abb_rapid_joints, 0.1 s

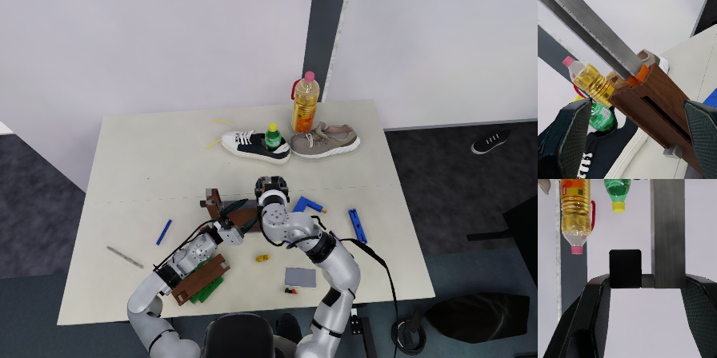R joints -109 -50 55 17 -45 -44 71, 408 -65 335, 87 2 -50, -3 100 0, 41. L joints -58 52 -57 2 -25 -11 -3, 378 -8 213, 59 -81 5, -55 -44 -71, 59. Camera 36 -40 1035, 47 -3 -88, -5 -100 1
T_ROB_R: MoveAbsJ [-108.6,-49.6,55.2,16.8,-44.7,-43.8,70.7], vmax, fine, tool0;
T_ROB_R: g_MoveTo 41.4;
T_ROB_L: MoveAbsJ [-58.4,52.0,-57.2,1.6,-24.7,-11.2,-3.0], vmax, fine, tool0;
T_ROB_L: g_MoveTo 58.7;

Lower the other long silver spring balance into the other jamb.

T_ROB_R: MoveAbsJ [-102.7,-50.7,55.1,8.8,-47.4,-37.9,71.0], vmax, fine, tool0;
T_ROB_R: g_MoveTo 0.0;
T_ROB_L: g_MoveTo 59.9;
